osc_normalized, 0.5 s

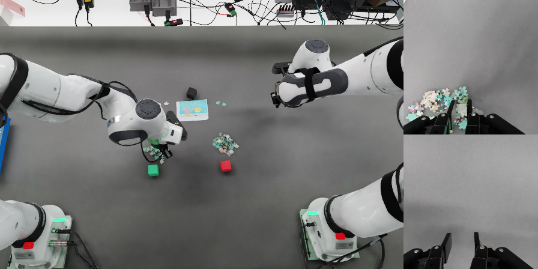R 460 -401 84, 0 0 -100, 13 -99 0, 35. L 278 102 34, 0 -1 -100, -85 -53 1, 20. Camera -80 -29 1024, 40 -3 -92, -3 -100 2

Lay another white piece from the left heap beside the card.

[0.000, 0.000, 0.000, 0.000, 0.000, 0.000, 0.21, 0.000, -0.002, -0.004, -0.006, 0.003, 0.002, 0.59]
